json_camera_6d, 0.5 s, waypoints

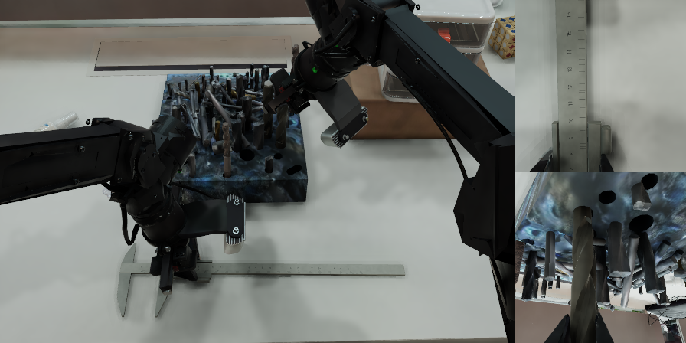R 38 -106 847, -43 26 86, -68 54 -50, 16. L -91 132 822, 29 64 71, 0 74 -67, 29. Camera 718, 1 -66 -75
{"right": {"position": [0.038, -0.106, 0.847], "rotation": [0.600, 0.799, 0.054, -0.676, 0.541, -0.500], "gripper": 0.016}, "left": {"position": [-0.091, 0.132, 0.822], "rotation": [0.956, -0.194, -0.219, -0.003, 0.742, -0.671], "gripper": 0.029}}

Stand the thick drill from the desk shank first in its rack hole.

{"right": {"position": [0.039, -0.105, 0.848], "rotation": [0.600, 0.799, 0.050, -0.677, 0.540, -0.500], "gripper": 0.034}, "left": {"position": [-0.091, 0.132, 0.822], "rotation": [0.956, -0.194, -0.219, -0.003, 0.741, -0.671], "gripper": 0.018}}
